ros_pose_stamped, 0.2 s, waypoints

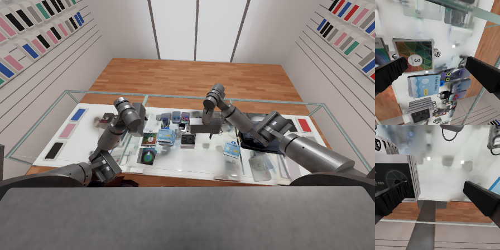R 445 -97 71, 0 0 -100, -1 -100 0, 89. L 500 261 103, 26 0 -97, 97 0 26, 96. Base. Head 0 56. Camera 64 0 768, 56 -1 -83, -1 -100 0
right_pose: {position: {x: 0.4452, y: -0.0971, z: 0.0714}, orientation: {x: -1.000, y: 0.005, z: 0.001, w: 0.002}}
right_gripper: {position: 0.0890}
left_pose: {position: {x: 0.4999, y: 0.2608, z: 0.1035}, orientation: {x: 0.702, y: 0.701, z: 0.092, w: 0.092}}
left_gripper: {position: 0.0960}
base: {forward: 0.0000, left: 0.0000, turn_left: 0.000}
head: {pan: 0.000, tilt: 0.975}

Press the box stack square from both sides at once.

right_pose: {position: {x: 0.4453, y: -0.1121, z: 0.0699}, orientation: {x: -1.000, y: 0.007, z: 0.001, w: 0.002}}
right_gripper: {position: 0.0869}
left_pose: {position: {x: 0.5000, y: 0.2608, z: 0.1035}, orientation: {x: 0.702, y: 0.700, z: 0.092, w: 0.092}}
left_gripper: {position: 0.0951}
base: {forward: 0.0000, left: 0.0000, turn_left: -0.002}
head: {pan: 0.000, tilt: 0.974}
